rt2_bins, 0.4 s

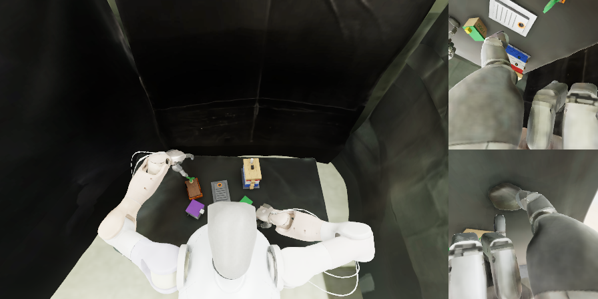R 280 -179 38, 0 0 -100, -86 -52 0, 31, tips -47 -76 199, -43 -115 198, -22 -78 97, -3 -80 91, 16 -85 80. L 527 224 219, -2 -27 -96, 98 -22 4, 93, tips -59 46 197, -58 155 196, -25 78 97, -3 80 93, 15 86 83. Camera -113 10 1352, 56 0 -83, 0 -100 -1

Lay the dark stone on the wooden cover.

0 130 123 122 128 128 129 67 121 142 130 121 109 131 128 128 128 128 128 128 128 128 128 128 128 128 128 128 128 8 128 128 128 128 128 128 128 128 128 128 128 128 128 128 128
